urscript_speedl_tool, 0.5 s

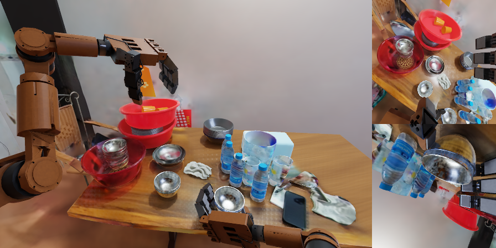R 175 598 471, 55 2 83, 74 45 -50, 80, tips -130 -40 142, -192 -139 124, -163 -166 125, -133 -187 116. L -147 178 588, -32 94 5, 13 -1 99, 114, tips -131 41 142, -207 170 113, -182 200 110, -153 225 98. Base. Camera 657, -1 45 89, 100 2 0

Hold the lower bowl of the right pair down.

speedl(in_tool([0.023, -0.078, -0.031, 0.08, -0.04, 0.00]), a=5) # right
rq_move(82) # right
set_thumb([0.000, 0.000, 0.000]) # right
set_index([0.000, 0.000, 0.000]) # right
set_middle([0.004, 0.003, 0.001]) # right
set_ring([0.004, 0.003, 0.001]) # right
speedl(in_tool([0.000, 0.000, 0.000, 0.00, 0.00, 0.00]), a=5) # left
rq_move(16) # left
set_thumb([0.000, 0.000, 0.000]) # left
set_index([0.000, 0.000, 0.000]) # left
set_middle([0.000, 0.000, 0.000]) # left
set_ring([0.000, 0.000, 0.000]) # left
set_base([0.000, 0.000, 0.000])
